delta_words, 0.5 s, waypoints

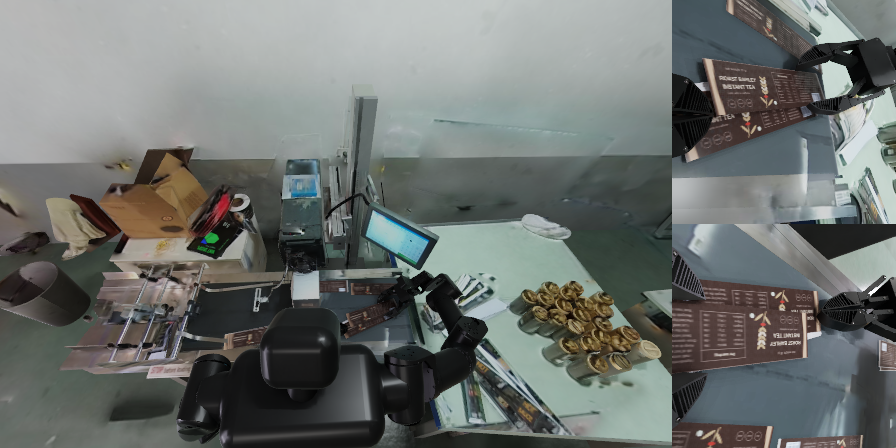R 221 1157 513, -72 64 -27, -33 3 94, 60. L 51 1154 422, 77 52 35, 22 30 -93, 0. Camera 1174, 1 76 65, 100 -2 0

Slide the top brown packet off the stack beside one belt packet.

R left 45 up 6 away 32 cw 18 close 5 L left 1 down 2 near 1 tipaway 0
